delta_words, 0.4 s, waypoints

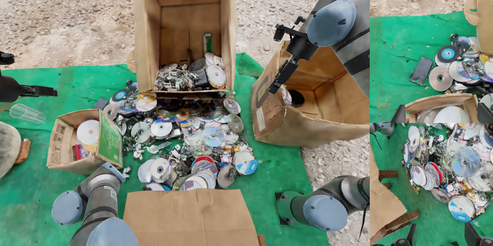R 295 474 328, -36 78 -51, 45 62 64, 62. L -500 483 323, 2 88 47, 100 -2 -1, 88. Camera 889, -1 92 39, 100 1 0

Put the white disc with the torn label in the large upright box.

R left 166 down 87 near 64 tipnear 6 cw 4 tipleft 3 open 1
